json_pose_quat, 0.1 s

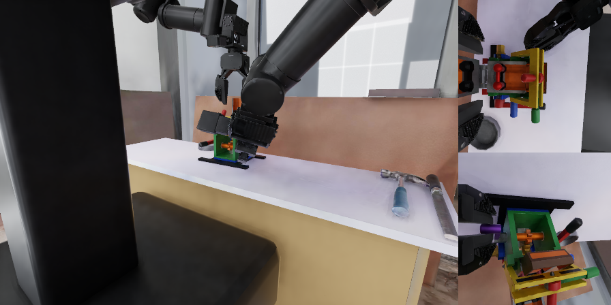R 253 -89 54, 73 52 -44, 51 1 86, 15. L 316 -9 191, -2 -1 -100, -6 100 -1, 67. Camera -368 -459 231, 80 55 -25, 57 -82 0
{"right": {"position": [0.253, -0.089, 0.054], "rotation": [0.170, 0.493, 0.691, 0.500], "gripper": 0.015}, "left": {"position": [0.316, -0.009, 0.191], "rotation": [0.011, 0.029, -1.000, 0.004], "gripper": 0.067}}

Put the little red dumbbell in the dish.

{"right": {"gripper": 0.012}, "left": {"position": [0.313, -0.008, 0.187], "gripper": 0.068}}
